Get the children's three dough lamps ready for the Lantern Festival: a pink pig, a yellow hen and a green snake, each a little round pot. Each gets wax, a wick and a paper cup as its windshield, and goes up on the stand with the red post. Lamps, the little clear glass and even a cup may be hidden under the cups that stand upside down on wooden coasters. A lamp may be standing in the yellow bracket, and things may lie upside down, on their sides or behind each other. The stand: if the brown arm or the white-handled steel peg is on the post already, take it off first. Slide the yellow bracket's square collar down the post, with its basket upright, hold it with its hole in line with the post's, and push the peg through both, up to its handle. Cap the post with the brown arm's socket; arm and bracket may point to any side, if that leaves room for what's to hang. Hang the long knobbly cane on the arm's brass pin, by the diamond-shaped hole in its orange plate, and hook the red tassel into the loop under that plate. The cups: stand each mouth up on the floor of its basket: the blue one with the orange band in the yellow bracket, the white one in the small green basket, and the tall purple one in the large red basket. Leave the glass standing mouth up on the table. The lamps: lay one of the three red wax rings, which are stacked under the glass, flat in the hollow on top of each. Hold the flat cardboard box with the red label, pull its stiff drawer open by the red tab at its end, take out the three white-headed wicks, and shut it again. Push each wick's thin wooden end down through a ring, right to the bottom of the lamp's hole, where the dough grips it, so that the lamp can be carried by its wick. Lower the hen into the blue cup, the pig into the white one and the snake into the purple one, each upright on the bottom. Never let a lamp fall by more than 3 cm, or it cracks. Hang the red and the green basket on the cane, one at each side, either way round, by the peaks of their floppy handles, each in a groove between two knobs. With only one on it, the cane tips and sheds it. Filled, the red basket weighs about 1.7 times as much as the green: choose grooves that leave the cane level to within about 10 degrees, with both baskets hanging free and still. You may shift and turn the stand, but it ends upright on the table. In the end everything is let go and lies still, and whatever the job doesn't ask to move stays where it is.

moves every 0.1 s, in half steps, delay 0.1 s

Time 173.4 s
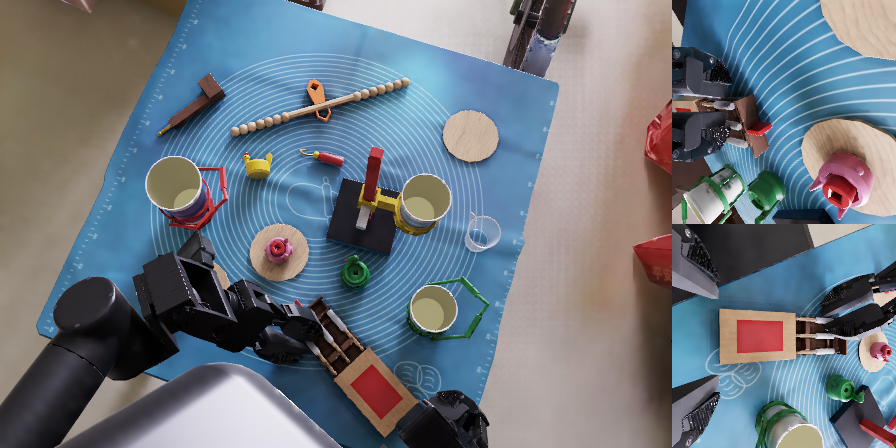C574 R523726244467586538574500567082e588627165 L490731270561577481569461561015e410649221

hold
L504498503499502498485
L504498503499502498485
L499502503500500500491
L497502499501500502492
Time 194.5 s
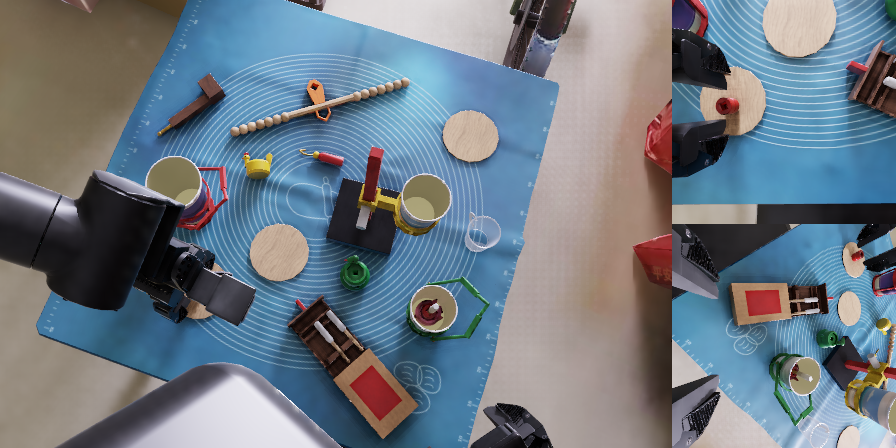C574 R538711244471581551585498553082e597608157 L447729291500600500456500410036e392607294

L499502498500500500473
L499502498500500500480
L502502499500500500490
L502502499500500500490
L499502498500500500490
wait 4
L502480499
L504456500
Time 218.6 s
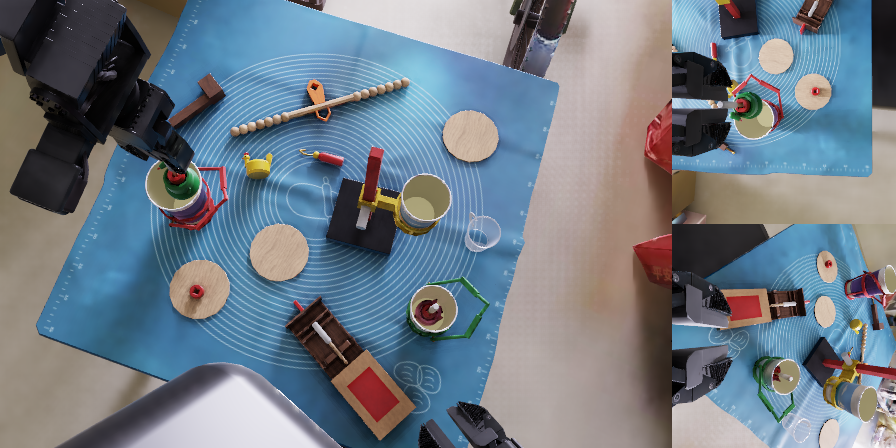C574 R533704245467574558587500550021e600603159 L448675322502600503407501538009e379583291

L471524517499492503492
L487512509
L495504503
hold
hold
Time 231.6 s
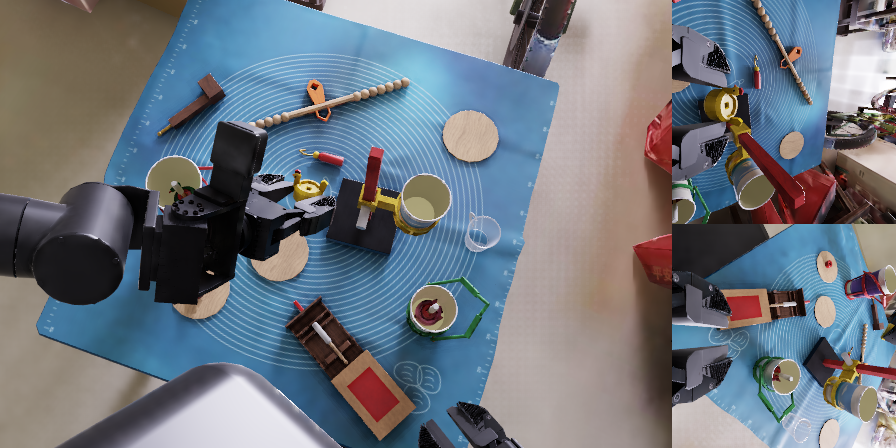C574 R533704245467574558587500550021e600603159 L493693317547572551585479453039e384613284

L491550469522514495490
L480562474522514495490
L464580478525514496490
L460590480529514494490
L459592481526512498490e512556449
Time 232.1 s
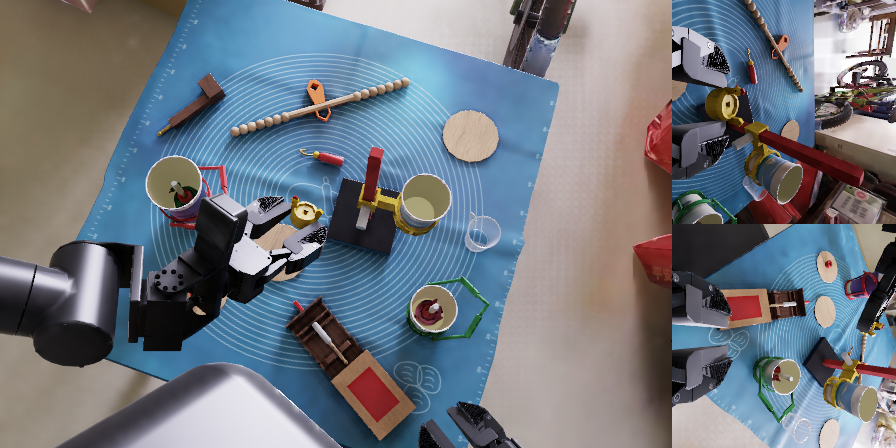C574 R533704245467574558587500550021e600603159 L489706313558554561577487438038e384621277

L465584480523512497490e517556446
L469566489521510496490
L472558490517508498490
L481542494513506498490
L487534493509504500490
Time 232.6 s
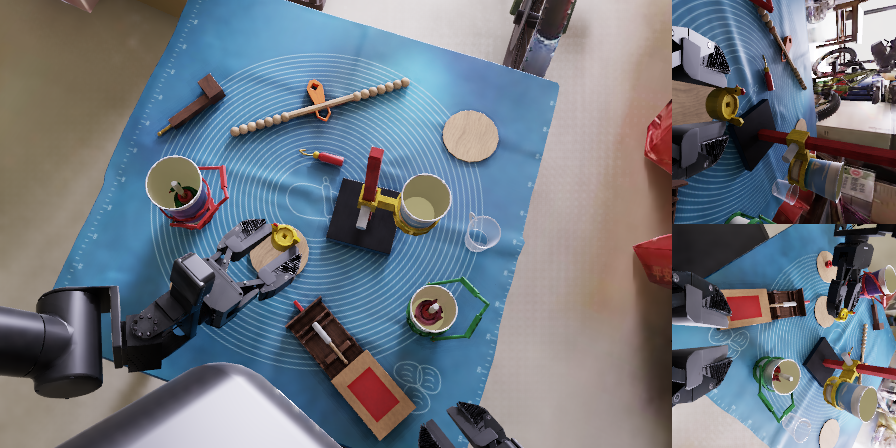C574 R533704245467574558587500550021e600603159 L482723309566540564571497429038e389633267

L495518498
L499506498
hold
hold
L500510500
L498518496
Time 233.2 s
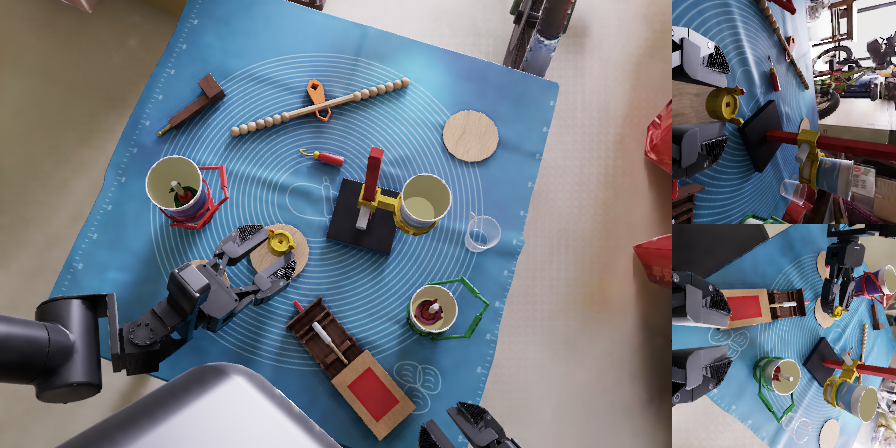C574 R533704245467574558587500550021e600603159 L480726309567538564570500428038e392636264

L498522496
L499520498
L501510502
hold
L501500502500500500514
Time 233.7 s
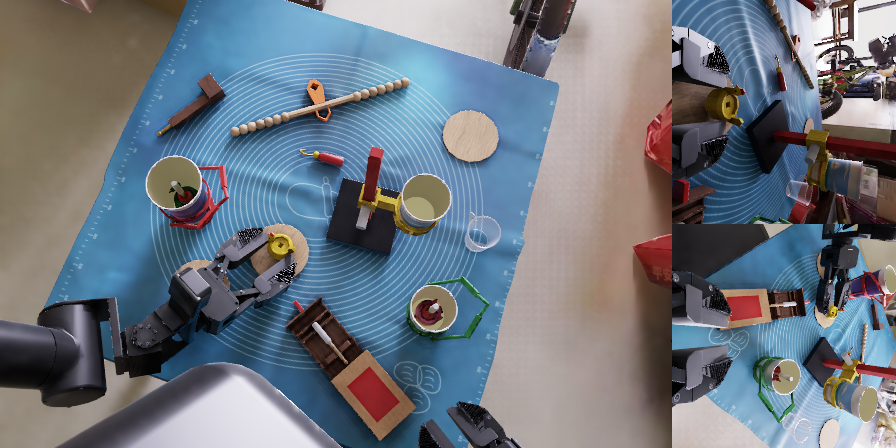C574 R533704245467574558587500550021e600603159 L480730308567538564570500428038e394638262

L500502500500500500514
L500502500500500500512
L502502499500500500506
L502500499
hold
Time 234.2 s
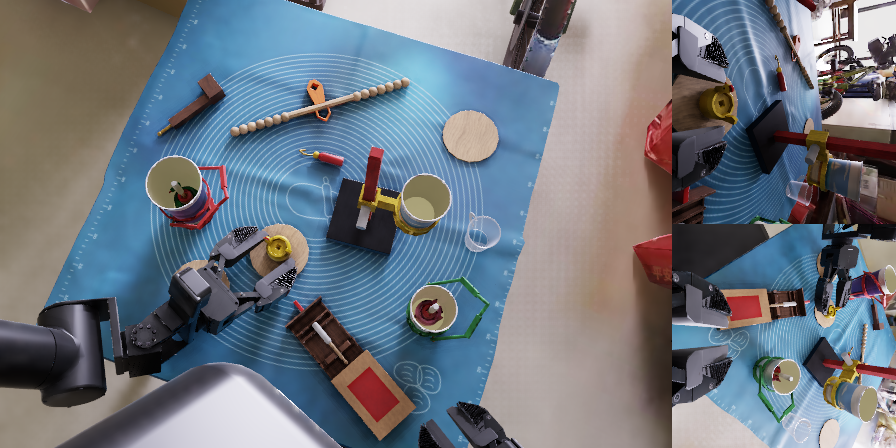C574 R533704245467574558587500550021e600603159 L480730308567538564570500428050e393638263

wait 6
L486480487
L470458473
L454460463497506511500
L451470458492514520500
L447478462490522532500
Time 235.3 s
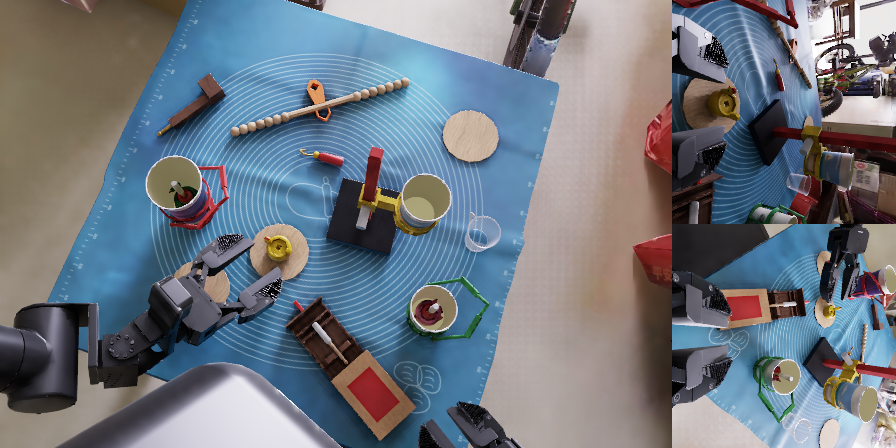C574 R533704245467574558587500550021e600603159 L474723302567542561567502426051e385629265

L444486466485528541500
L445488472484530544485
L450488476486530543485
L459488485486530543489
L464490491486530543495
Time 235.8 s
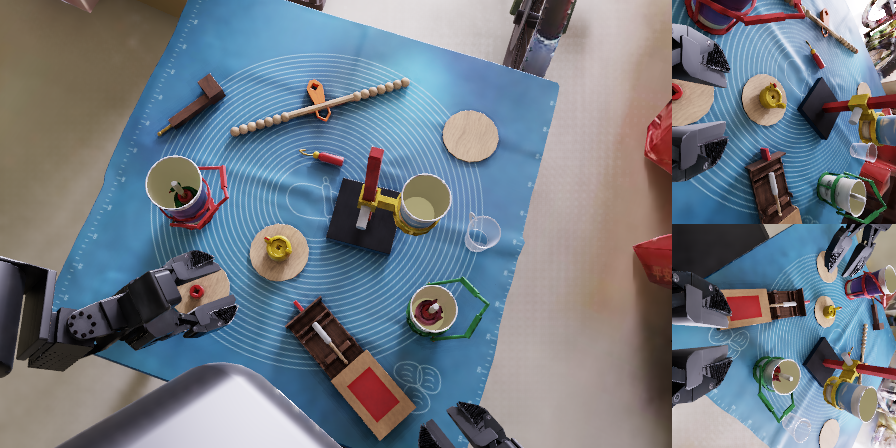C574 R533704245467574558587500550021e600603159 L459722292557574536542511410039e373606274

L475488504488528542500
L480492508489528544500
L486492512488530542500
L491492514487530540500
L494492514489528539500
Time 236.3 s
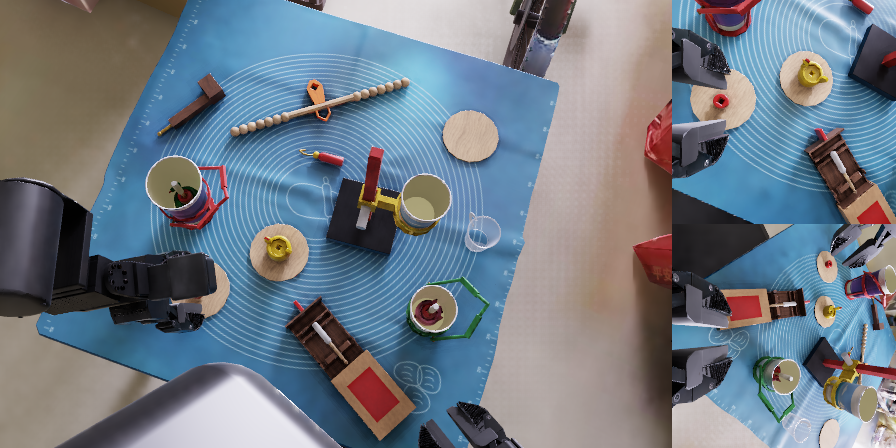C574 R533704245467574558587500550021e600603159 L449722289526596511511509401036e375602280

L496494513490528537500e558558533
L500496509491522527500e549546525
L501498506494514519500
L497500504497506511500
L504498507
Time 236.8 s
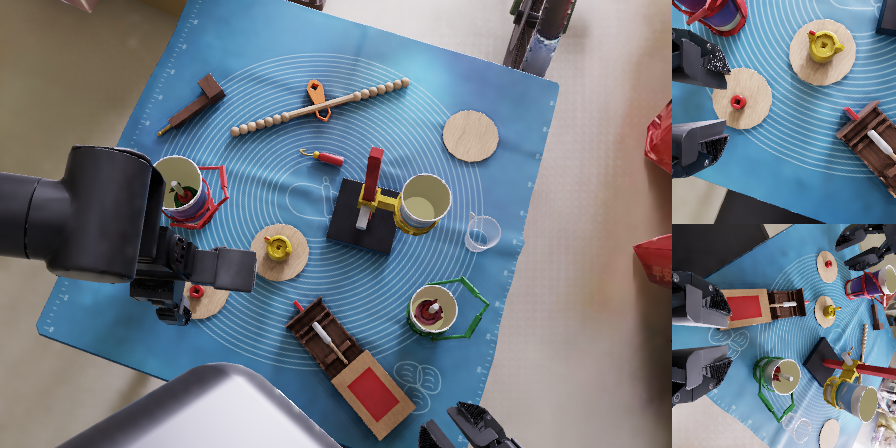C574 R533704245467574558587500550021e600603159 L447722290501600500490500401036e386612287

L498500505
L502500504
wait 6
L499522503
L500544504
L498546496
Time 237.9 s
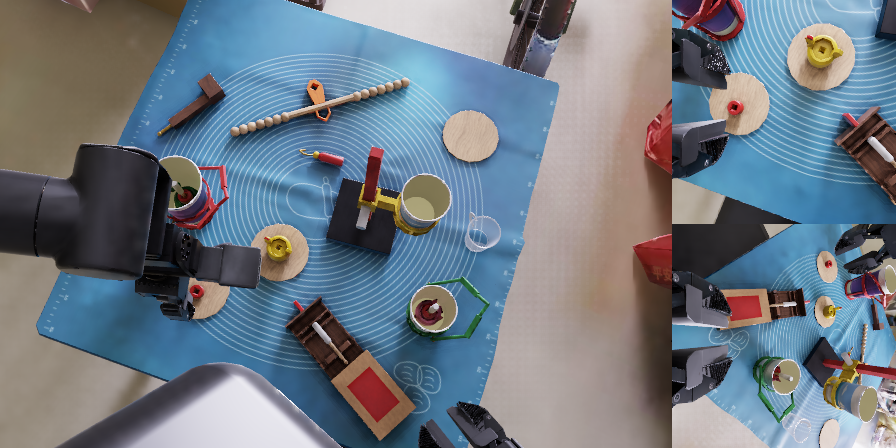C574 R533704245467574558587500550021e600603159 L448725292500600501490501400036e388613288

L495538491
L496528493
L497522495
L499514494
L499506494
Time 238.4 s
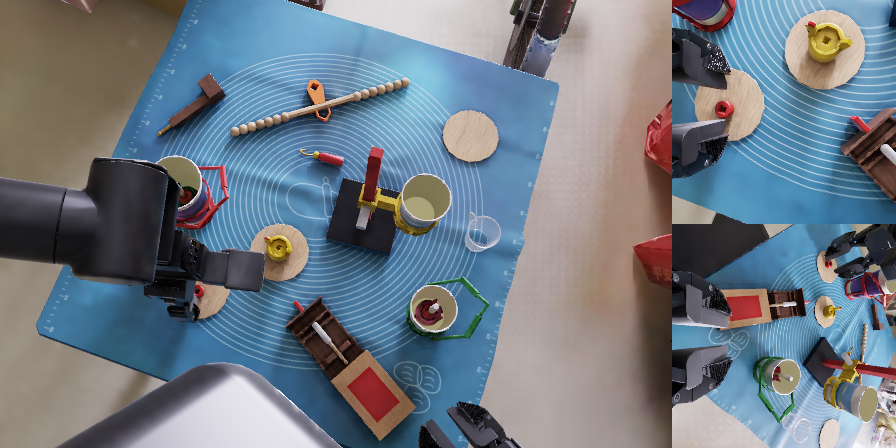C574 R533704245467574558587500550021e600603159 L448732292500600501490501400036e390616287

L497502495500502500473
L497502495500502500473
L499502494498500501480
L499500494498500501490
L497500495497500499490
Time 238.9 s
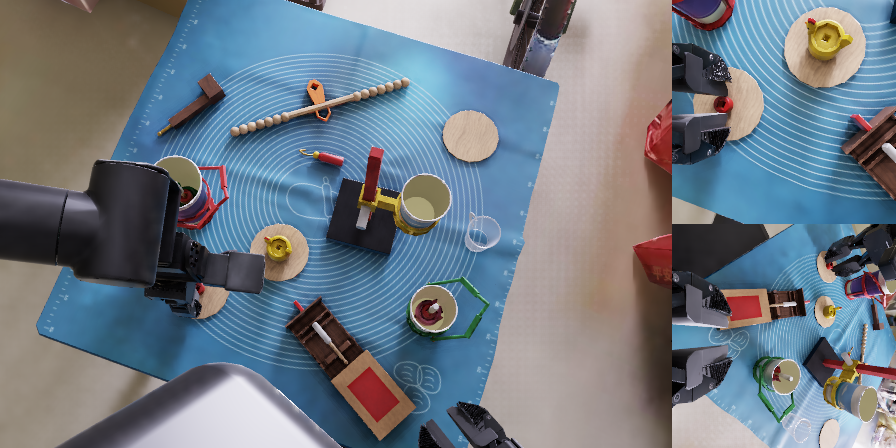C574 R533704245467574558587500550021e600603159 L448732292500600501490501401020e390616287

L498502496499500498490
L496502497
hold
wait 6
L502476499
L507452501
